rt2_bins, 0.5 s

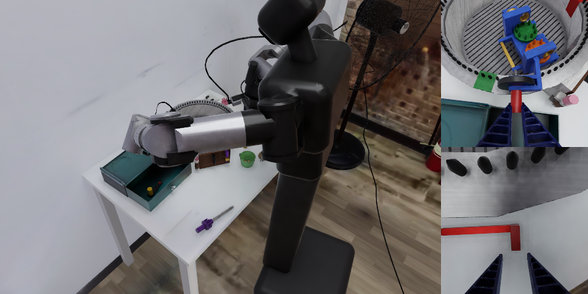R 280 -300 40, 20 12 -97, 70 -72 5, 32. L 429 74 128, -2 -70 -71, -100 4 -1, 14. Camera -151 858 1044, 31 -65 -70, -90 -44 1

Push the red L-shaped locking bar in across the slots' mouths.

0 131 130 116 128 128 129 178 128 128 128 128 128 128 255
